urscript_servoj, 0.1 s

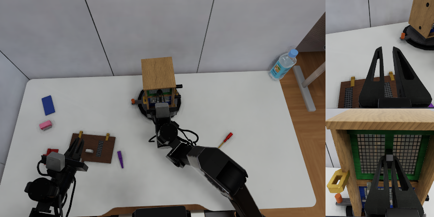R joints 46 129 -68 -72 -42 -7, 460 -15 176, 99 6 11, 6 -100 1, 8. L joints -11 70 -7 -60 -6 0, 290 257 180, 95 -28 -9, -28 -96 0, 16. Camera 72 -12 879, 42 -1 -91, -5 -100 -1
servoj([0.8063, 2.2601, -1.1874, -1.2480, -0.7269, -0.1239]) # right
rq_move(234) # right
servoj([-0.1903, 1.2161, -0.1277, -1.0466, -0.1052, -0.0010]) # left
rq_move(214) # left

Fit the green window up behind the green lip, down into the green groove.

servoj([0.8026, 2.3102, -1.1792, -1.3730, -0.7167, -0.1705]) # right
rq_move(255) # right
